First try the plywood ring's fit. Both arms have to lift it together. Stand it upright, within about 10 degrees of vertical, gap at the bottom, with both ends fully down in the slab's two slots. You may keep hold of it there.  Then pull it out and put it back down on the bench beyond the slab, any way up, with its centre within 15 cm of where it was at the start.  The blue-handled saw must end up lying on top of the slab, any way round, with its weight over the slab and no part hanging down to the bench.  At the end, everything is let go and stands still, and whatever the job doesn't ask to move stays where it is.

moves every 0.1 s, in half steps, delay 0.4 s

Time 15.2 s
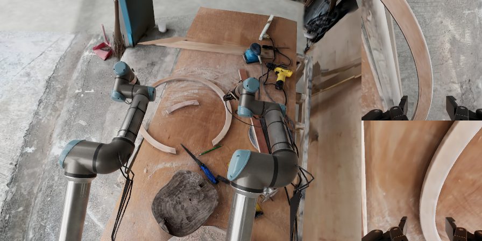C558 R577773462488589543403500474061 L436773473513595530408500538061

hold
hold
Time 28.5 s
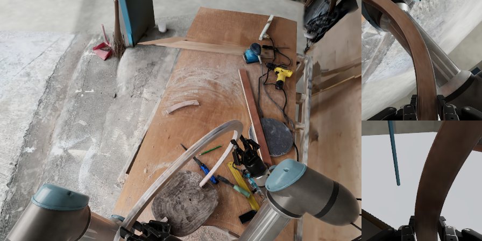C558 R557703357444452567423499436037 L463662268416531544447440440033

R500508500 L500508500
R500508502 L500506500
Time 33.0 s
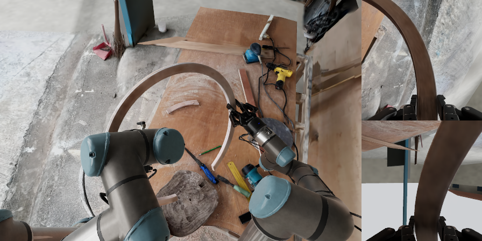C558 R555694398443501582418502443037 L441659334438569537422445471034

R521554630464506482490 L467582739493534477490
R523558630464508482490 L472590743493534477490
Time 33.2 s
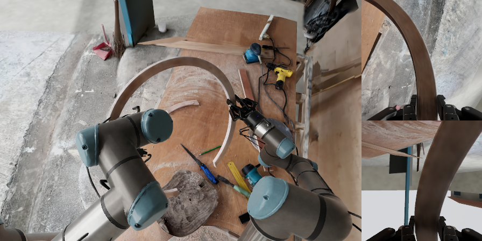C558 R556695404444506583417502444037 L440661344442572537419447476034

R525562628464510482490 L476596744493534477490
R525566626464512482490 L480602744493534477490
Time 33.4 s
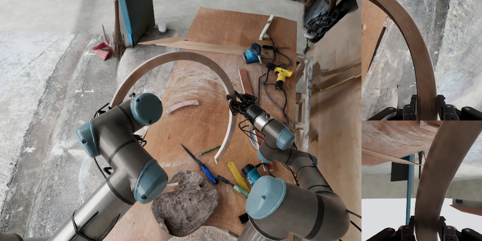C558 R558698412445514582417502444037 L438665357448576539415450483033

R526568624464512484490 L484606741495532474490
R526574620462514484490 L487612739495532474490
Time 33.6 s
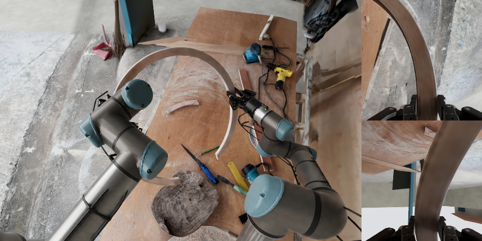C558 R559702422448525582416500446037 L436672375456580541411456491033

R528576618462514484490 L491618737495530474490
R529580613462516486490 L495624734495530476490
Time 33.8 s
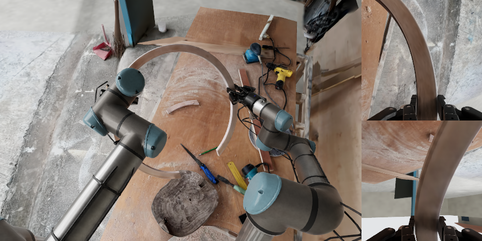C558 R561704427450531581415500447037 L435676386462582542409459497034

R529584609462516486490 L500630731495528476490
R530592605462518486490 L504638725495528476490
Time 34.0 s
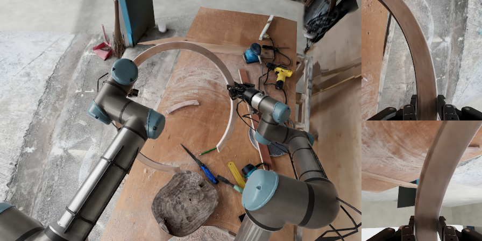C558 R563710437454540579413498451037 L434685403471585543406465505034

R530598599462518486490 L509646718495528476490
R529608593462518486490 L510658708495526476490
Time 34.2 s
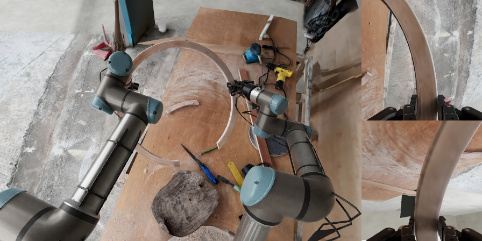C558 R564713442457546578412497453037 L434690414477587543405469510034

R526618588462518488490 L513670700495524474490
R523632578460516488490 L513686684495522474490
